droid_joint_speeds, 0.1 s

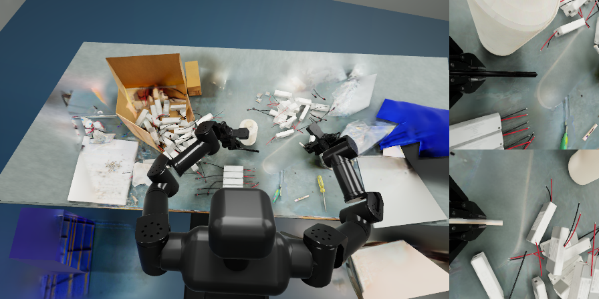R joints -34 -50 41 -76 -11 42 54, 523 -387 55, 27 30 -92, 75 -66 0, 7. L joints -48 16 -63 -69 -4 30 -66, 502 -15 58, -6 -49 -87, -99 12 0, 10. Camera 37 37 1213, 36 1 -93, 5 -100 1

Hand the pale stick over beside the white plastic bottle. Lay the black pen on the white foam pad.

[0.01, -0.01, -0.02, -0.03, -0.01, 0.01, -0.02, 1.00, 0.00, -0.01, -0.02, 0.02, 0.00, -0.01, 0.00, 1.00]
